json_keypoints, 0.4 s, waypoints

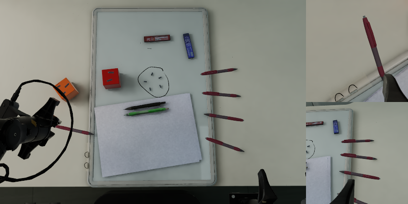R 109 -306 272, 85 0 -52, -3 -100 -5, 100. L 252 237 143, 15 -12 -98, 83 -53 19, 29. Camera 164 -17 865, 19 -2 -98, -4 -100 1
{"right": {"points": [7.1, -306.2, 334.5, 111.5, -246.6, 275.1, 107.4, -366.2, 268.7]}, "left": {"points": [234.2, 251.9, 261.2, 272.1, 224.4, 148.0, 231.2, 250.4, 138.7]}}

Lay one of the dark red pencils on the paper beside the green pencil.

{"left": {"points": [258.4, 232.1, 162.5, 277.1, 212.0, 43.2, 230.4, 224.7, 43.6]}}
